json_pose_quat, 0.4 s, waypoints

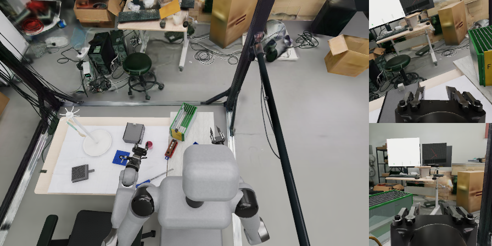R 496 -148 166, 97 24 -9, 24 -97 0, 40. L 401 314 162, 90 -12 -42, -24 -93 -26, 41. Camera -105 30 1365, 47 1 -88, 1 -100 -1
{"right": {"position": [0.496, -0.148, 0.166], "rotation": [0.080, -0.733, -0.090, -0.670], "gripper": 0.040}, "left": {"position": [0.401, 0.314, 0.162], "rotation": [0.043, -0.823, 0.175, -0.539], "gripper": 0.041}}

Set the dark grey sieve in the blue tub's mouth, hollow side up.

{"left": {"position": [0.399, 0.310, 0.160], "rotation": [0.244, -0.690, 0.485, -0.479], "gripper": 0.040}}
